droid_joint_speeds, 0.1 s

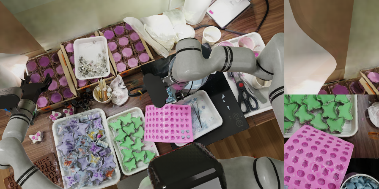R joints 62 91 -121 -94 -111 -102 158, 294 -120 152, 0 -1 -100, 100 0 0, 9. L joints -20 -117 52 72 131 58 -132, 523 309 136, 78 -24 -58, -28 -96 3, 66. Camera 133 59 1008, 22 -9 -97, -37 -93 0

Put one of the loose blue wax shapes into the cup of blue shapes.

[-0.01, -0.01, 0.01, -0.01, 0.00, 0.00, 0.00, 0.95, 0.00, 0.00, 0.00, 0.00, 0.00, 0.00, 0.00, 0.00]
